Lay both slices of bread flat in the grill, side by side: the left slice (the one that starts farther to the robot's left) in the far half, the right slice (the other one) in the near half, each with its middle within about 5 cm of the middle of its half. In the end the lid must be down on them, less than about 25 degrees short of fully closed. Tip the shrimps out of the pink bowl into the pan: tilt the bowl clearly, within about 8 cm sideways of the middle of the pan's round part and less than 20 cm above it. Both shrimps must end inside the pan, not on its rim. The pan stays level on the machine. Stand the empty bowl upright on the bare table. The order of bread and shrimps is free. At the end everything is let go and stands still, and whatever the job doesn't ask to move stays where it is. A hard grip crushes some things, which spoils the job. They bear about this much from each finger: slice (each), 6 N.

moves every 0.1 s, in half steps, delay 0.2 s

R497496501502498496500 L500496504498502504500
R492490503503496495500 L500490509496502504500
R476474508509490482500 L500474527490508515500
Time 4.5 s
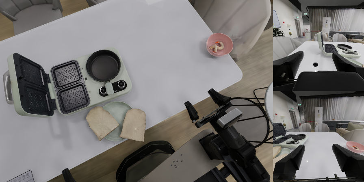C572 R555648291450502587587500550084 L427648222452504588588503548084

R460456513516484472500 L500456545485512526500
R441444519528478463500 L503440564483518538500
R430442523537474458500 L504438576484522546500
R421460519544470453500 L509454585484524555500
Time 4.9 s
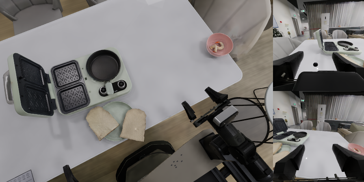C572 R550646293444507583582487556084 L426647227456510589589515543084

R416474511548468450500 L512468587484528559500
R416490502551464452500 L518482588483532565500
R417498496551464452500 L526492587484536568500
R423506488552462455500 L530500582485540569500
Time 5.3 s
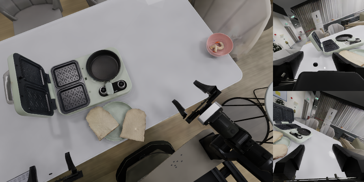C572 R538645295434509574565458563084 L427645238464513592587541528084

R429514482551460456500 L530506578485544569500
R436520477549458460500 L529512571487548565500
R440526472549456460500 L526516564487550561500
R449532468547454461500 L526522556489554557500
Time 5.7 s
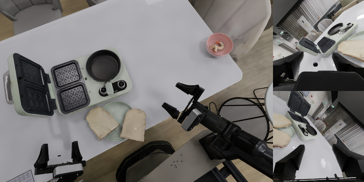C572 R526650292421514560533427560084 L431651251482519596569573499084

R455538464546452463500 L522526549490556555500
R464542460543448468500 L519530539494558553500
R470544458542446470500 L513534531495560549500
R474544453539442475500 L512538524499564547500
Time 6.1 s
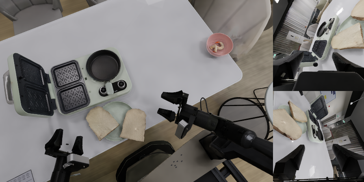C572 R518660285412524541496411545084 L436659259506529595539588471084

R476544450539440477500 L511540519501566543500
R477536457533442483500 L515538514502564537500
R477532461530444488500 L517536511504560531500
R480522472523454494500 L516526508505548525500
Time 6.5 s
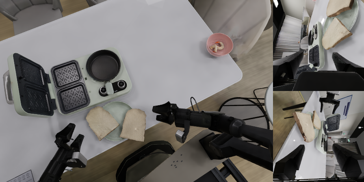C572 R514670275407535514468408521084 L439669262534538586503591458084

R481514479519464498500 L512518508506538519500
R487506491511478501500 L506504510507524513500
R490500497508488502500 L502494510507512508500
R495494502505494503500 L497486510507504504500
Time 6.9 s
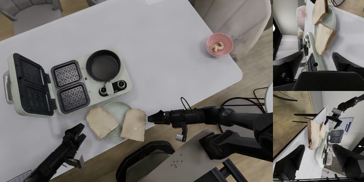C572 R511676269409540493460408500084 L442677262554544571478589461084

R496492503 L497484510506500501500
R496492503 L495482511506496501500
R496492503 L495482511506496501500
R497492505 L495482511505496503500
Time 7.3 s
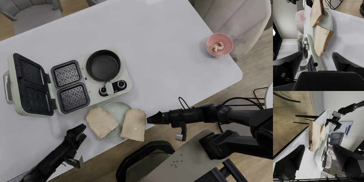C572 R511676269409540490460408498084 L443678262556545570477589462084

R497492505 L495480511505496503500
R498494504 L495482511505496503500
R499496502 L495486509504496500500
L496492507
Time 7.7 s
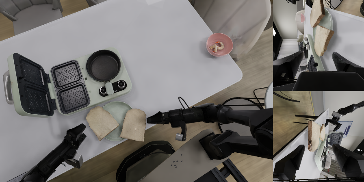C572 R511676269409539490461408497084 L442677262556544571476590463084

L498494504
L501496503
hold
hold
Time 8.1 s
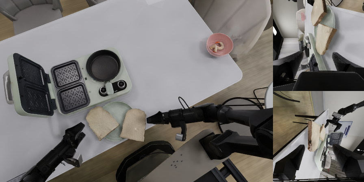C572 R511675269409539490461408497084 L442676263555543572476590464084

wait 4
L502506501
L504510504
L510526512
L515544519
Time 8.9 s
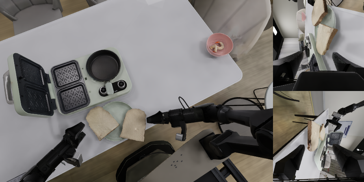C572 R510675269408539491461408497084 L442675264555543572477590464084

L519546525
L520542528
L522528531
L525518535
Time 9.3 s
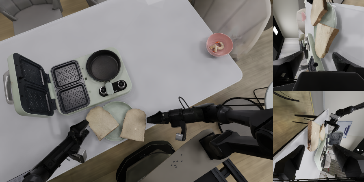C572 R510675269408539491461408497084 L446681267555542572478591464084

L524512532
L520510528
L511510519
L506510510
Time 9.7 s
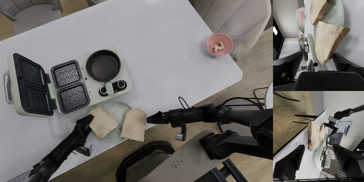C572 R510675269408539491461408497084 L450682273555542572478591465084

L502506501496500503490
L499504497496500503490
L498500495498500504480
L499496493498500504485
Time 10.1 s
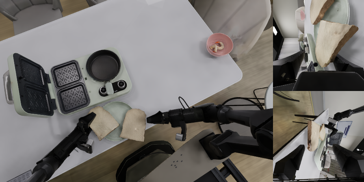C572 R510675269408539491461408497084 L451682275555542572478591464076

L500494491498502504479
L502494487498502504485
L503496486498502504481
L501498485498502504488
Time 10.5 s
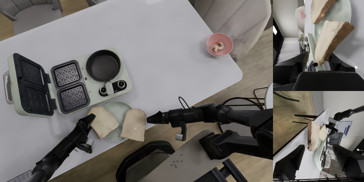C572 R510675269408539491461408497084 L451681275554542573478591464049

L501500485496500503484
L501500485496500503489
L501502485496502503485
L500502487496502503489
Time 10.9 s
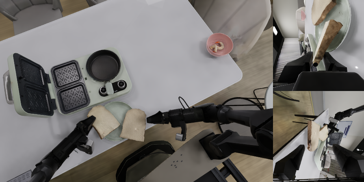C572 R510675269408539491461408497084 L451680274555542572477591465026

L499504488496502503494
L498504490
L498496490
L498488490
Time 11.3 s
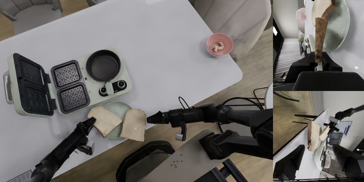C572 R510675269408539491461408497084 L452680273555542572477591464014

L499468493
L498452495
L497448496
L494450499
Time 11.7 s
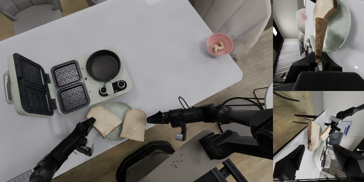C572 R510675269408539491461408497084 L452675272555543571477590464014

L493466501
L490480502
L489494504
L488498505
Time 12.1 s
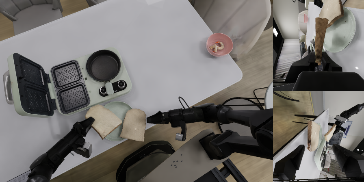C572 R510675269408539491461408497084 L453668271557543570477590464014

L488500505
L487500507501496503500
L487500507501496503500
L490500506
L494500504
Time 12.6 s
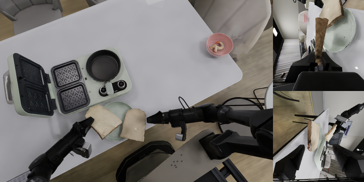C572 R510675269408539491461408497084 L452668272556543571477590464014

L496500503
hold
hold
L496496504500496500500
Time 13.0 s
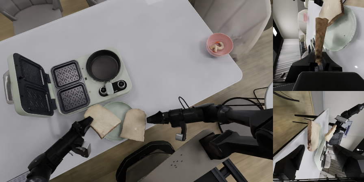C572 R510675269408539491461408497084 L452668272555544571476590463014

L491492509499494502500
L475476528499482502500
L460460543497472501500
L452452556497464501500
L451452561496462498500
L459460555496464498500
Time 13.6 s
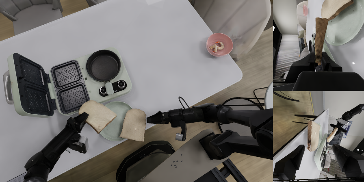C572 R510675269408539491461408497084 L446664277546545576479589460014

L457464559498464499500
L454464564497462501500
L456466561497464501500
L454478564496462500500
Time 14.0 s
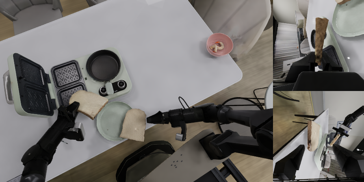C572 R510675269408539491461408497084 L439658286531546583487589455014

L450486569494460499500
L456490561495464502500
L453494562495460502500
L450496564496456504500
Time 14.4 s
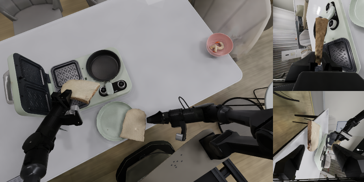C572 R510675269408539491461408497084 L432655297514548586496587452014

L456496552496464504500
L453496553497460505500
L450498560497456505500
L462492544498466508500
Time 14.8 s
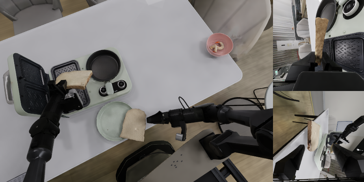C572 R510675269408539491461408497084 L425657307497551586507586449014

L460494540500462509500
L456494547502456510500
L454494551503454513500
L455492545504456515500
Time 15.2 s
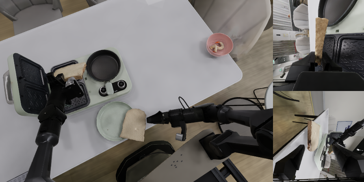C572 R510675269408539491461408497084 L419662317478554581521584449014

L461492528505468516500
L468492515505478516500
L474484507505488516500
L479476505504494518500
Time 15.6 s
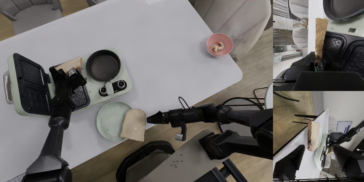C572 R510675269408539491461408497084 L416669323466555576530583453014

L481476502504496520500
L482472500502496519500
L483468498502496519506
L484464496502496519506
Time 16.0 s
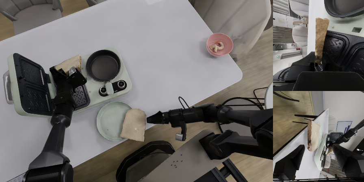C572 R510675269408539491461408497084 L415671325465555576531584454014

L484460496502496519521
L484452496504496520518
L485454499504496518526
L487458500504496513519
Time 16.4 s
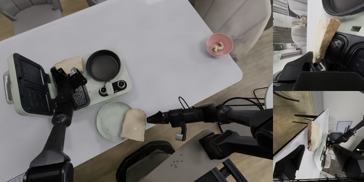C572 R510675269408539491461408497084 L414672324463555575529583453036

L491468500504498509527
L494480499503500504519
L498492499502500501519
L498498499500500500511
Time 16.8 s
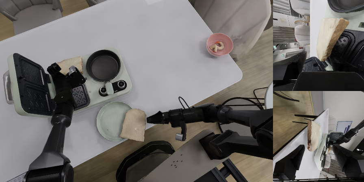C572 R510675269408539491461408497084 L413667325460551576525586455068

L504502488496500498505
L509502478495498497500
L519502462492498494500
L527506451488498492500
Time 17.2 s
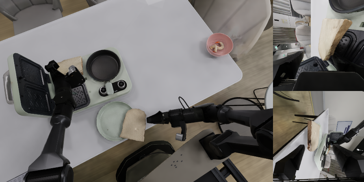C572 R510675269408539491461408497084 L413665324459551576524586455083

L527492451490500493500
L525478454491500495500
L520470465493500496500
L516472472495502497500
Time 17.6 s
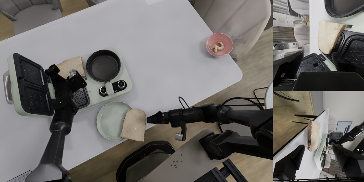C572 R510675269408539491461408497084 L416662317460554574526584453083

L513488482495502497500
L512502490496504496500
L513514497497504496500
L511518501497504496500
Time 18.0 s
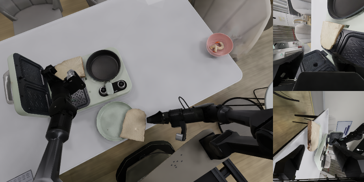C572 R510675269408539491461408497084 L417654312458555572527583452083

L512520504497504496500
L510520503497504496500
L511520505497506496500
L511520505497506496500
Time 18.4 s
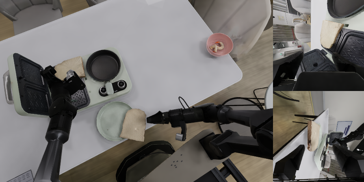C572 R510675269408539491461408497084 L417654312458555572527583452083

L511518505499506497500
L509516505
L505514503
L503508504
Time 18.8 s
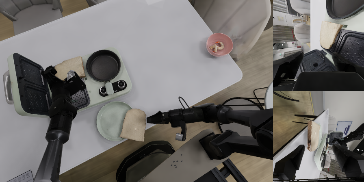C572 R510675269408539491461408497084 L418655312459556572527583451083

hold
hold
hold
hold
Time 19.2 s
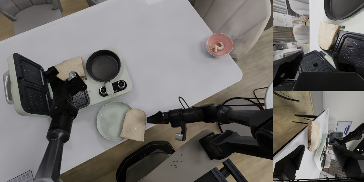C572 R510675269408539491461408497084 L419656312460557572527582450083

R497504501 L497494496502498496500
R494510499 L497490492505498494500
R486526497 L494474481513494482500
R477542493 L491458469522492473500
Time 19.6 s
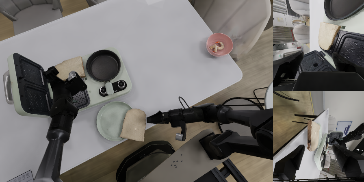C572 R510675269408539491461408496084 L419657313461557572528582451083

R468542493 L486444461531488466500
R463532493 L484442456532486463500
R456518494 L485442454533488461500
R451506495 L487444455531488460500
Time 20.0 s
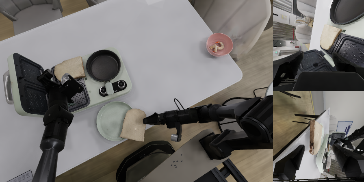C572 R506681268409540491460408497084 L418650307466552578544582464083

R453500496 L487444455531488460500
R457502496 L485446454531488460500
R472504497 L486450453533488456500
R483504498 L486454453533488456500
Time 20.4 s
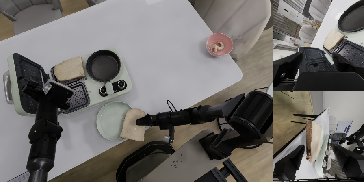C572 R499682268408538491462408497084 L416641300469546583559578479083

R492502498501498498490 L485456454531490455500
R496498500501498498490 L486458457531490455500
R498496499501498498480 L485462459532490454494
R498492499500498500484 L484466461530490454494
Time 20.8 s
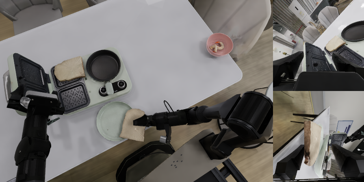C572 R497682268408539492461408497077 L413633292472537588576565497083

R498486499500498500478 L479474462530490454494
R498482499502496501485 L476478463529490452500
R501484498502496501481 L474484467529490452495
R501486498502496501487 L473486469528490449500
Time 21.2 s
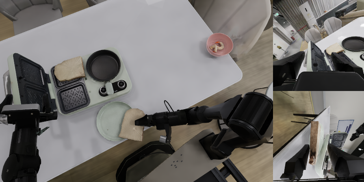C572 R497682268409540492460408499049 L410627284473529592588545512075

R502486501502498501483 L471490472527492451495
R502488501502498501489 L470492476528490449500
R503490499502498501484 L468494479527490451495
R503492499503498499489 L465496480528490449500
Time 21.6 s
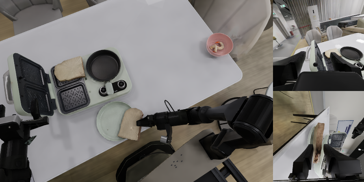C572 R497680267408539492461408498026 L405625278473522594595520523069

R503494499503498499494 L462496481531490448495
R503496499 L462498481531492448500
R501488498 L462500486531492448495
R501480498 L462506487529492447500
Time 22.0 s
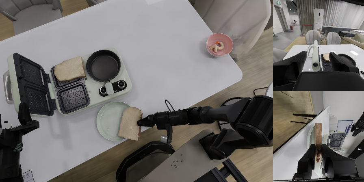C572 R498680268408539492461408498013 L399624273472516594595491530062

R501466498 L463512493526492448495
R500460500 L466512496523494454500
R496458503 L471510499522494462500
R496470503 L478506500519496471500
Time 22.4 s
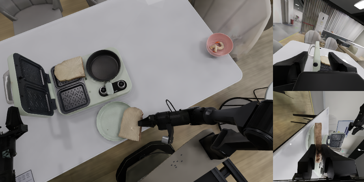C572 R498676267409540491460408497013 L396625271471513595589468532057

R496474504 L479506501516496477500
R496476504 L479504501515496479500
R495476506 L479504501515496479500
R495478506 L479504501515496479500
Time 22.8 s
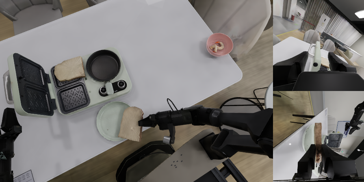C572 R498672267409540491460408497013 L394626270471512595584456531056

R496478507 L481504502514496480500
R496482507 L483504503513496484500
R495486509 L483502503513496487500
R495486509 L483502503513498487500
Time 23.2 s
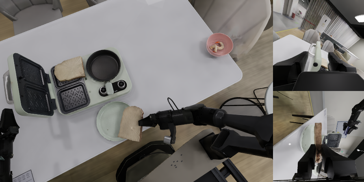C572 R499669266409539490461408497013 L393627270471512595580449531056

R495488509 L483500503513498488500
R495492509 L485500504512498490500
R495494511 L487498503511498492500
R495494511 L487498503511496492500
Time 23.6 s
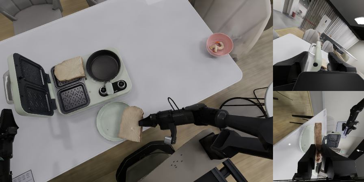C572 R499668266409539490461408497013 L392628270471511595579446530056

R493494510 L487498503511496492500
R493494510 L487498503508496493500
R495496509 L493496501506498496500
R497496505 L496496500
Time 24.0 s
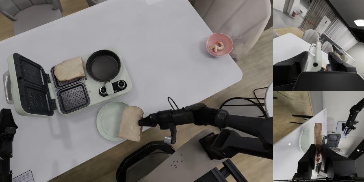C572 R498667267409540491461408496013 L391628270471510595577443529056

hold
hold
hold
hold
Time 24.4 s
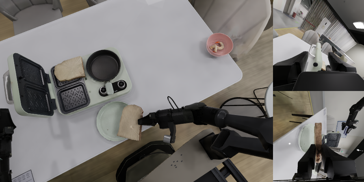C572 R498667268409540491460408496013 L390628270470508595576442529056

R494498504 L500502500501500498500
R490496506498502499500 L498504499503500495500
R467482517500508496500 L492510498506500483500
R448474528497516492500 L487516498510500471500
R453476526497516492500 L489514499510500471500
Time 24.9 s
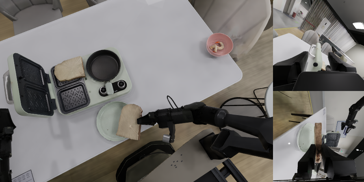C572 R496666269409540492460408496013 L390628270470507595575440528056

R450474528497518492500 L489514499512500472500
R443474529498520490500 L492512498511500474500
R434470534498524490500 L491514500513500471500
R452482528497520492500 L496510500510500476500
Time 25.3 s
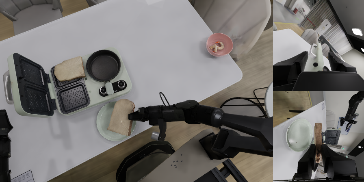C572 R488660272409542499458409499013 L388631270471507595566429525056

R451484527498522490500 L496510500510500476500
R443480529498524490500 L496512503511502474500
R432474533499526488500 L496514503513502471500
R451480527500520491500 L499510502511502479500
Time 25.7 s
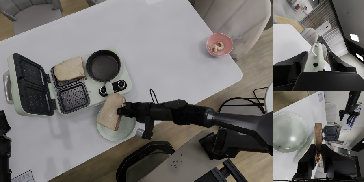C572 R478656277412546509455411505013 L387633270471506595556420522056

R450484528500522491500 L500510504512502477500
R440486530503524490500 L501512507513504475500
R431482535503528490500 L503516508513504471500
R427484537504532493500 L504516509514504467500
